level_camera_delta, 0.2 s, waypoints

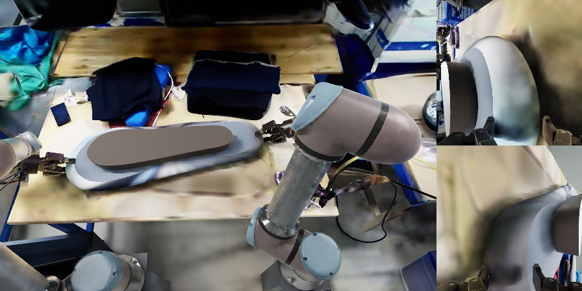R 171 957 621, -84 54 4, -53 -84 3, 55. L -597 960 490, 82 53 22, -51 85 -14, 61. Camera 1004, -1 86 52, 100 1 0

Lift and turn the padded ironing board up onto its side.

R499498500500500500461 L501496501500500500460
